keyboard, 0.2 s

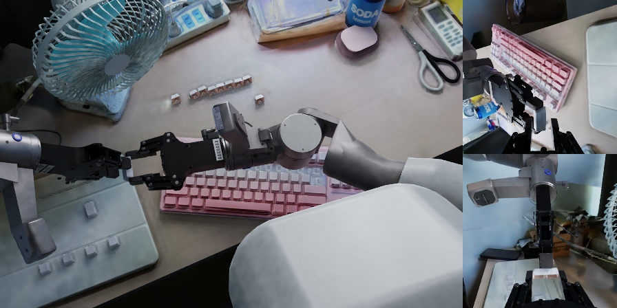R -148 834 318, -98 -4 -20, -20 0 98, 35. L -174 822 314, 70 70 15, -68 72 -14, 25. Camera 986, 0 93 38, 100 0 0

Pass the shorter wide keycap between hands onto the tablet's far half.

R> x11 L> d3 f4 w1 x20
